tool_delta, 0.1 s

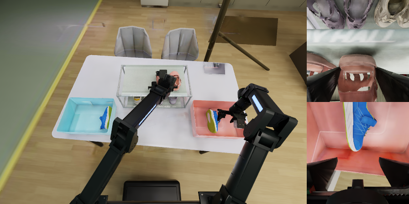R 439 718 238, -18 95 -27, 98 16 -8, 82. L 55 648 454, 0 68 73, -100 0 0, 56. Camera 859, 0 89 45, 100 0 0

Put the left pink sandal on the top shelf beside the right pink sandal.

R500500500500500500501 L499498500500499500460
